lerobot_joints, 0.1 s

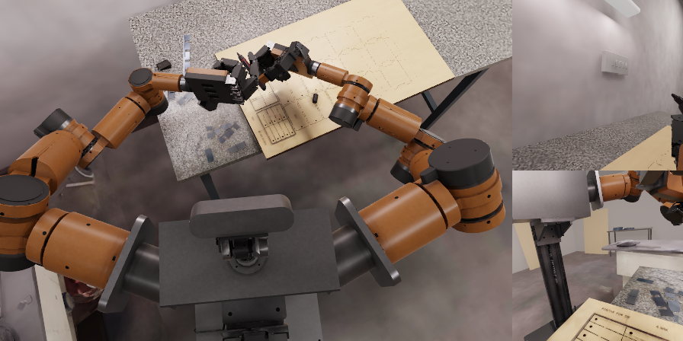R joints 133 -79 50 76 22 -22 -91, 486 -68 185, -73 68 -8, -50 -45 74, 17, tips -97 -80 143, -90 -104 141, -57 -109 138, -37 -90 44, -19 -109 35. L joints -135 -79 -60 51 -136 -70 10, 508 -33 242, 87 -45 -21, -18 -68 71, 43, tips -96 77 147, -99 120 151, -75 137 148, -37 91 42, -19 109 34. Camera -159 -22 1264, 31 -1 -95, -9 -100 -1
{"right_j1.pos": 132.8, "right_j2.pos": -78.7, "right_j3.pos": 50.3, "right_j4.pos": 75.5, "right_j5.pos": 22.3, "right_j6.pos": -21.8, "right_j7.pos": -91.1, "right_grip.pos": 11, "right_thumb_x.pos": -96.7, "right_thumb_y.pos": -79.7, "right_thumb_z.pos": 143.2, "right_index_x.pos": -89.7, "right_index_y.pos": -104.1, "right_index_z.pos": 141.1, "right_middle_x.pos": -56.7, "right_middle_y.pos": -108.6, "right_middle_z.pos": 137.6, "right_ring_x.pos": -36.6, "right_ring_y.pos": -90.1, "right_ring_z.pos": 43.9, "right_little_x.pos": -18.8, "right_little_y.pos": -108.8, "right_little_z.pos": 35.2, "left_j1.pos": -134.6, "left_j2.pos": -78.7, "left_j3.pos": -60.3, "left_j4.pos": 51.1, "left_j5.pos": -136.1, "left_j6.pos": -70.5, "left_j7.pos": 9.7, "left_grip.pos": 29, "left_thumb_x.pos": -96.5, "left_thumb_y.pos": 76.6, "left_thumb_z.pos": 146.6, "left_index_x.pos": -99.4, "left_index_y.pos": 120.4, "left_index_z.pos": 151.5, "left_middle_x.pos": -75.2, "left_middle_y.pos": 137.1, "left_middle_z.pos": 147.9, "left_ring_x.pos": -37.0, "left_ring_y.pos": 90.5, "left_ring_z.pos": 42.0, "left_little_x.pos": -18.9, "left_little_y.pos": 109.2, "left_little_z.pos": 33.6}

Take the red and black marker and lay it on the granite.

{"right_j1.pos": 132.8, "right_j2.pos": -78.7, "right_j3.pos": 50.3, "right_j4.pos": 75.5, "right_j5.pos": 22.3, "right_j6.pos": -21.8, "right_j7.pos": -91.1, "right_grip.pos": 10, "right_thumb_x.pos": -96.2, "right_thumb_y.pos": -80.0, "right_thumb_z.pos": 142.9, "right_index_x.pos": -90.3, "right_index_y.pos": -104.8, "right_index_z.pos": 141.1, "right_middle_x.pos": -56.9, "right_middle_y.pos": -108.8, "right_middle_z.pos": 137.7, "right_ring_x.pos": -37.1, "right_ring_y.pos": -90.4, "right_ring_z.pos": 43.2, "right_little_x.pos": -18.8, "right_little_y.pos": -108.9, "right_little_z.pos": 35.3, "left_j1.pos": -137.2, "left_j2.pos": -81.0, "left_j3.pos": -61.1, "left_j4.pos": 44.7, "left_j5.pos": -135.5, "left_j6.pos": -72.9, "left_j7.pos": 11.2, "left_grip.pos": 28, "left_thumb_x.pos": -96.4, "left_thumb_y.pos": 76.7, "left_thumb_z.pos": 146.5, "left_index_x.pos": -99.5, "left_index_y.pos": 120.5, "left_index_z.pos": 151.5, "left_middle_x.pos": -75.3, "left_middle_y.pos": 137.3, "left_middle_z.pos": 147.9, "left_ring_x.pos": -36.8, "left_ring_y.pos": 90.5, "left_ring_z.pos": 42.7, "left_little_x.pos": -18.7, "left_little_y.pos": 109.2, "left_little_z.pos": 34.3}
